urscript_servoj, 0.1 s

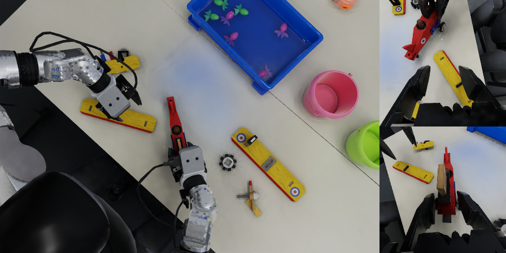R joints -9 -26 21 -30 11 49 32, 220 -17 58, 37 74 -57, 83 -53 -16, 45. L joints -47 83 -65 -13 -29 -5 -47, 207 134 84, -3 -62 -78, -99 14 -8, 52. Camera 192 -68 905, 10 8 -99, 65 -76 0
servoj([-0.1550, -0.4474, 0.3579, -0.5229, 0.1995, 0.8606, 0.5631]) # right
rq_move(119) # right
servoj([-0.8222, 1.4542, -1.1364, -0.2218, -0.5062, -0.0795, -0.8183]) # left
rq_move(94) # left

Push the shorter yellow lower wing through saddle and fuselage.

servoj([-0.1548, -0.4474, 0.3557, -0.5229, 0.1995, 0.8606, 0.5649]) # right
servoj([-0.6665, 1.5683, -1.1368, -0.1785, -0.5946, -0.2940, -0.7134]) # left
rq_move(93) # left
